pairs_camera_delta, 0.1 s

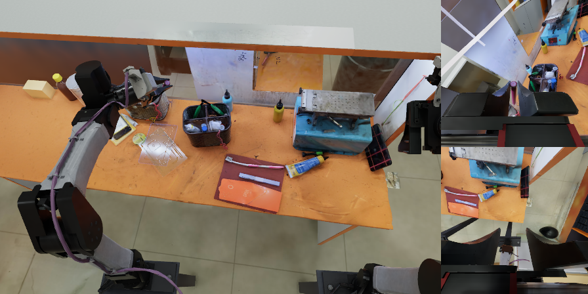R 421 -4 566, 10 -2 100, 100 -1 -10, 62. L -149 -179 744, 87 -41 29, 40 91 9, 16. Camera 854, -8 -45 -89

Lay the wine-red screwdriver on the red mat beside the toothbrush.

R: position x=+0 y=+0 z=+0 rotation rx=+0.1 ry=+0.0 rz=+0.0 grip=-1 | L: position x=+27 y=+20 z=-20 rotation rx=+0.5 ry=-0.3 rz=+2.8 grip=-16
